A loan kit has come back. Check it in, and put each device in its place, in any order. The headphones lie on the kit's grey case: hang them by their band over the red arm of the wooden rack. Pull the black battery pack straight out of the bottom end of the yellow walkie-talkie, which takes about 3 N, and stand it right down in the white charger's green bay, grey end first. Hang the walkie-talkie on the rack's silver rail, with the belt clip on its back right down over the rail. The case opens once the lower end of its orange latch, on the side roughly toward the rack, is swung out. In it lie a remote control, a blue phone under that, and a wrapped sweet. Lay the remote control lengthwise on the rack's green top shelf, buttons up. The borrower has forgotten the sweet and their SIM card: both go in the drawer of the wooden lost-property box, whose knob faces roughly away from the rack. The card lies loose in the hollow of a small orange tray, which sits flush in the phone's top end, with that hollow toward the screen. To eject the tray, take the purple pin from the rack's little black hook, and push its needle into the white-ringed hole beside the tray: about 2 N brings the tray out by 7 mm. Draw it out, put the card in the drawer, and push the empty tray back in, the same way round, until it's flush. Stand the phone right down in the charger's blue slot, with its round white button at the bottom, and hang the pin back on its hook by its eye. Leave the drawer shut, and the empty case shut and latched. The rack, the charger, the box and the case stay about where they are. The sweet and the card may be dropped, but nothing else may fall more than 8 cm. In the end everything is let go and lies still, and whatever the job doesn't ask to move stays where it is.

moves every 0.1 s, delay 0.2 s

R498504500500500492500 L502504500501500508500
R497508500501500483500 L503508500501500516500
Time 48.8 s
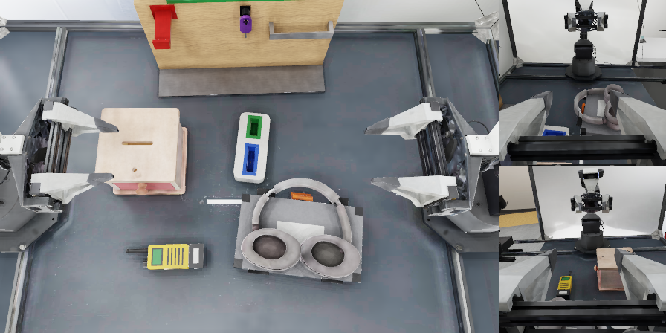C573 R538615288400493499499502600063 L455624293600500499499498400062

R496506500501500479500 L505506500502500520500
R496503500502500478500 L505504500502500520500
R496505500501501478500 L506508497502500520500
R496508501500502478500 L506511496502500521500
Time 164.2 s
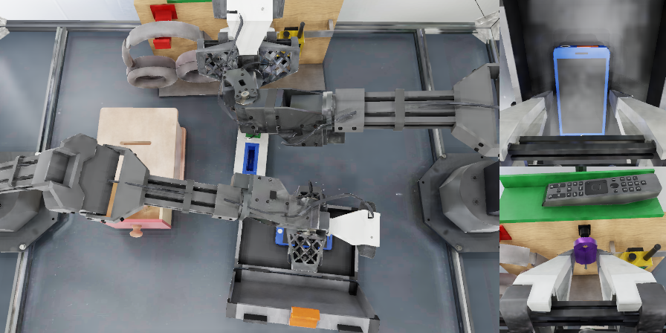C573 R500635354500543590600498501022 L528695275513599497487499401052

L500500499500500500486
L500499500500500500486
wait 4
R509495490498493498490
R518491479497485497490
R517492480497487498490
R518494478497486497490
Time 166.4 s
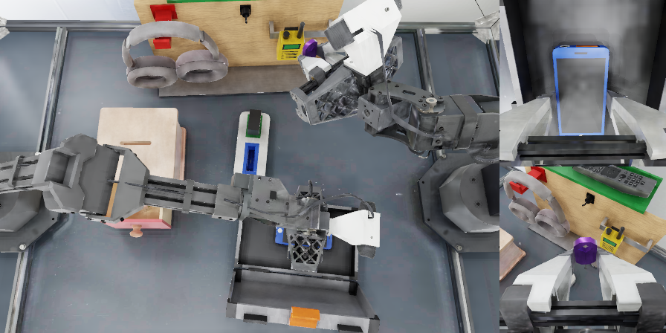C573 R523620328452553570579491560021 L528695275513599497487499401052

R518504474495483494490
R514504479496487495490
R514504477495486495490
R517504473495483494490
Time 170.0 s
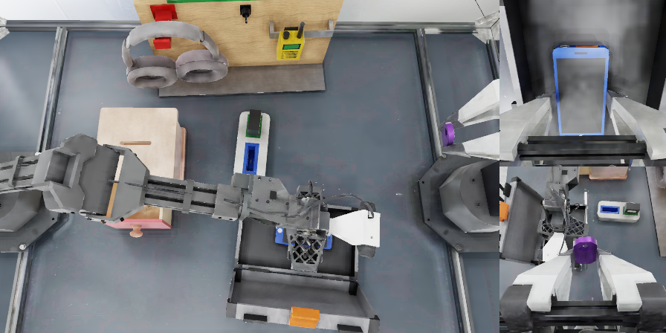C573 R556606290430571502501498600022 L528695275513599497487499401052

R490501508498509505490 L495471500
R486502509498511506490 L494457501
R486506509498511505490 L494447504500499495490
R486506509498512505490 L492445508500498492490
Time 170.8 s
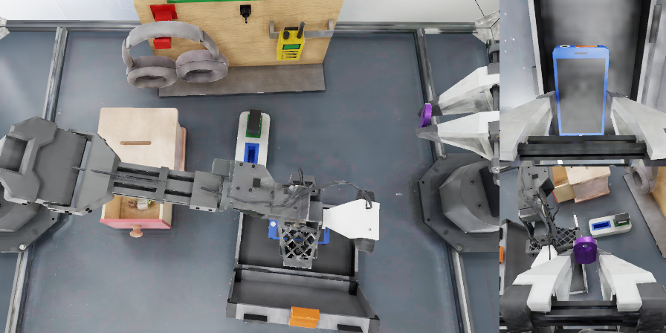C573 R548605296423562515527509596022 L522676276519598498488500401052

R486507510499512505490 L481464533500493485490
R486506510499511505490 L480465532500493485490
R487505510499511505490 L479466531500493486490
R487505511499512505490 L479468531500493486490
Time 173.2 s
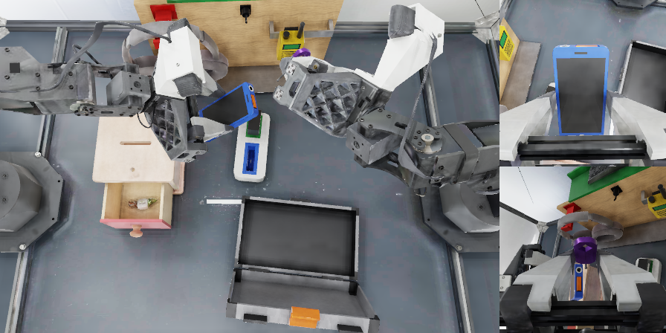C573 R512611322455545577578562509022 L491633312576564514517501402052

R489497509500511505490 L496501508
R494496507501507503490 L497502507
R498496505502504502490 L498502507500498499490
R499495503502502502490 L498503507
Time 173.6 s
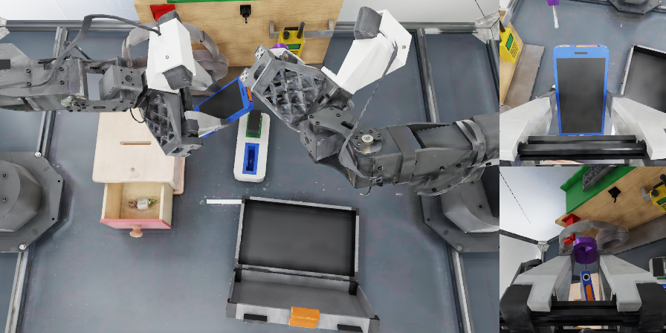C573 R506614325463546581575566497022 L490631313577562515518501402052

R499495502 L498503507
R499495502 L498503507
R500495501 L498503507
R499495500 L498502506500498499490
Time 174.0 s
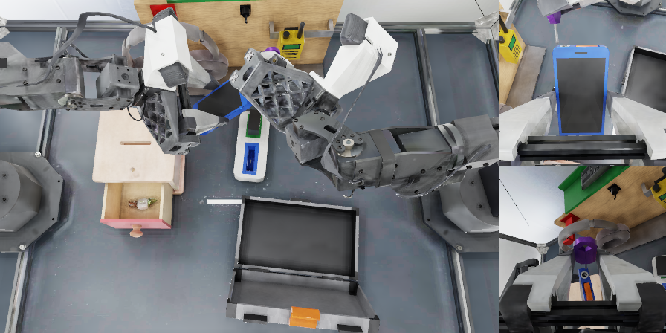C573 R504616325464546581574567495022 L489631314578561515519500402052

R500495500 L498502506
R502494500 L499501506
R503493499 L500500505
R503492499 L501500506
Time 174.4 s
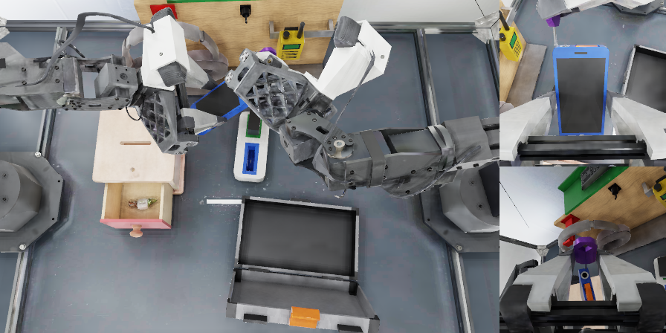C573 R503616326465545582574567495022 L488631314578561515519500402052

R503493499 L501500505
R503493499 L500501505
R502493498 L500501504
R502494497 L500501503
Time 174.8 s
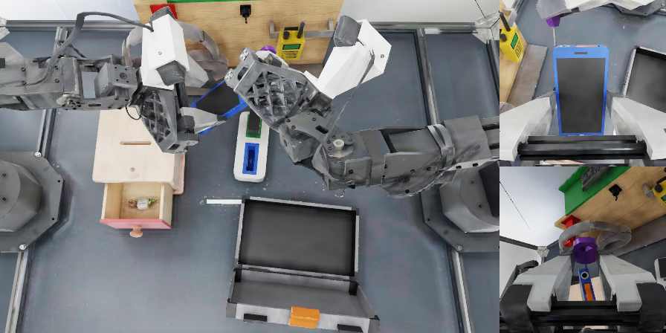C573 R503616326465544583574567495022 L489631315578560516520500402052

R502495498 L500502502
R501496498 L500502501
R502497500 L500502499
R502498502 L500501497
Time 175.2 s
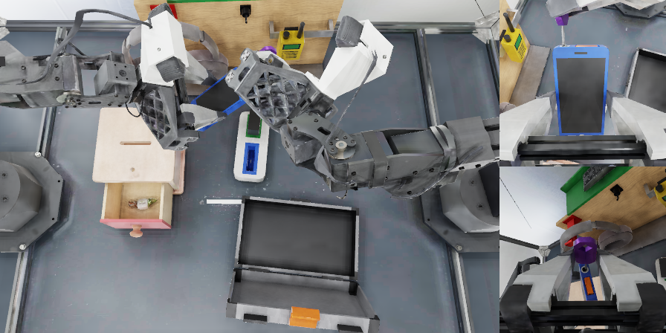C573 R503615325464544582573568496022 L488631316578560517521501402052

R502499502 L500501498
R501499502 L500502497
R501500502 L500501498
R501500502 L500501498
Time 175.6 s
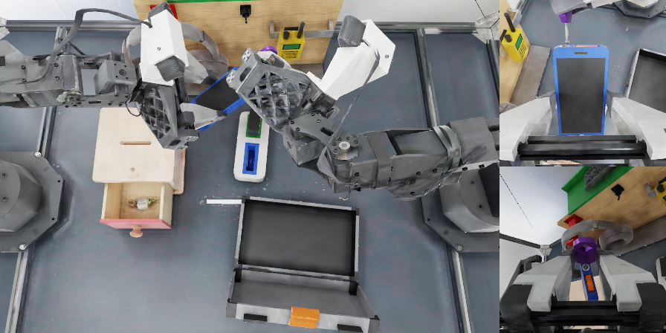C573 R503614325464544582573568496022 L488631316578560517521500402052

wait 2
R500501501500501499490
R500502502499502499490
R500501502
R499501502
R498501501
R497501500
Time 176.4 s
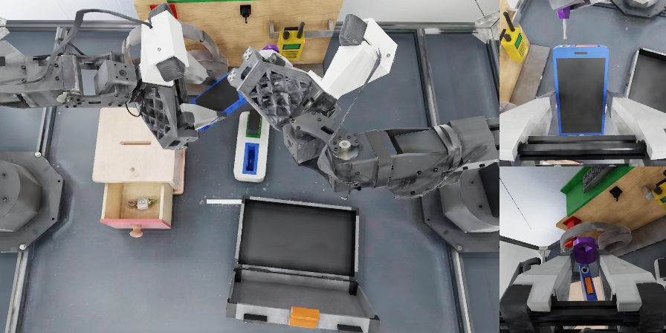C573 R504615325465544583574567495022 L488631316578560517521500402052

R497501501
R497502501
R498503501
R498502500
hold
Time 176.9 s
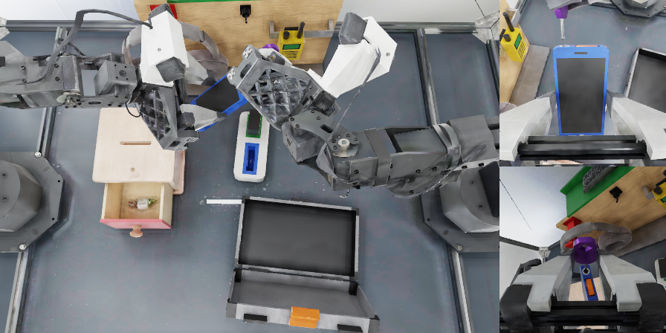C573 R504615326465545583574567495022 L488631316578560517521500402052

hold
hold
hold
hold
R501500499
R500501498
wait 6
R500501499499500501490
R500501498
hold
hold
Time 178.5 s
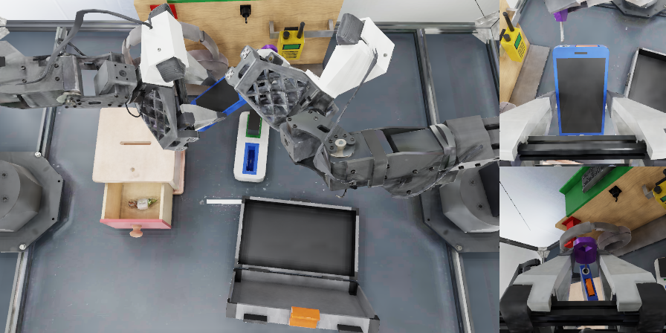C573 R503615326466545582574567494022 L488631316578560517521500402052

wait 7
R500500500
R499501500
R498502499
R497503499
R495505499
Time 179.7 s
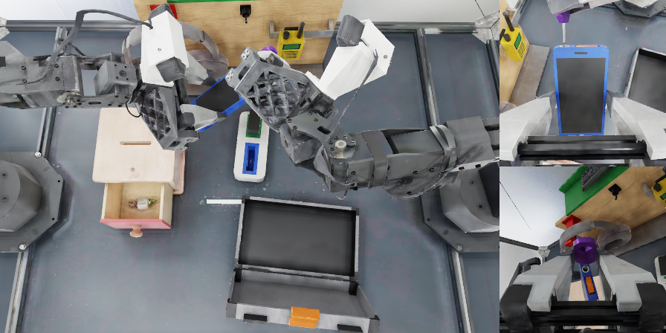C573 R503615325465545582573568494022 L488631316578560517521500402052

R493507499
R492508499
R491508499
R493506499
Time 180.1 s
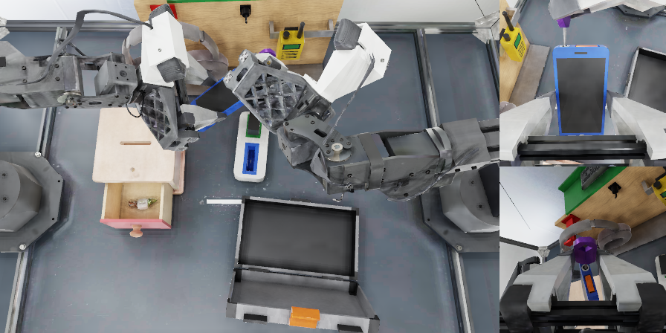C573 R502617325466545582573568494022 L488631316578560517521500402052

R496503500
R496503500
R496503500
R498501500
